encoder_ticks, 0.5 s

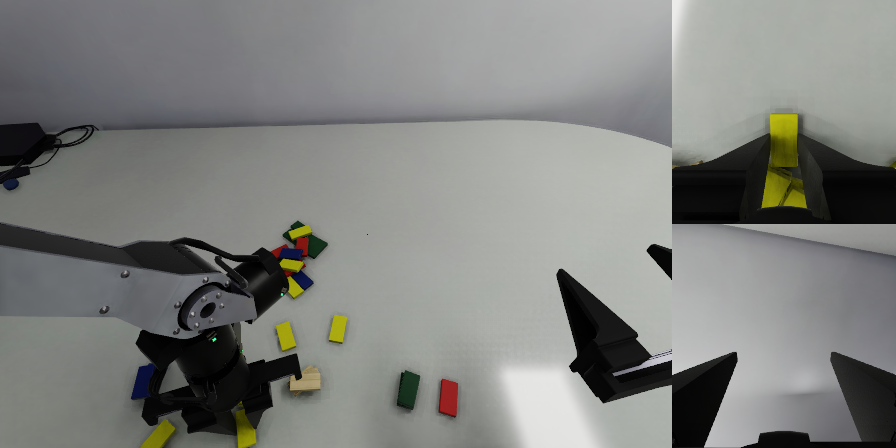R joints 14 5 2 0 2 -6, 236 -238 230, 98 21 -3, -21 97 -12, 88. L joints -36 101 45 -41 9 -53, 164 133 13, -20 -6 -98, -29 96 0, 20. Camera 56 5 474, 70 3 -71, 1 -100 -3
2211,2101,2074,2051,2074,1976,88,1639,3197,2561,1578,2151,1441,20

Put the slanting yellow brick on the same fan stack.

2211,2101,2074,2051,2074,1976,88,1639,3150,2584,1508,2151,1443,9
